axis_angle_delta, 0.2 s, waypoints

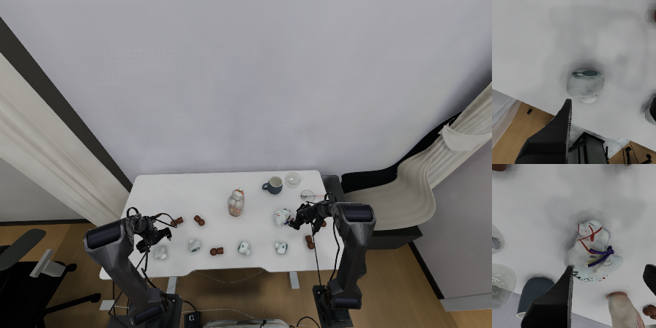R 356 -262 96, 26 27 -93, -77 64 -2, 83. L 261 401 94, -1 1 -100, 50 -86 -1, 91. Camera -54 11 1057, 63 -3 -78, -5 -100 1

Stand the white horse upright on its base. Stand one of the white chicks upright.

right position: -0.2 -0.5 -0.9; rotation: -0.98 0.02 -0.19 1.6; gripper: 8.2
left position: -0.7 0.9 -0.8; rotation: 0.02 0.27 -0.96 2.6; gripper: 9.1
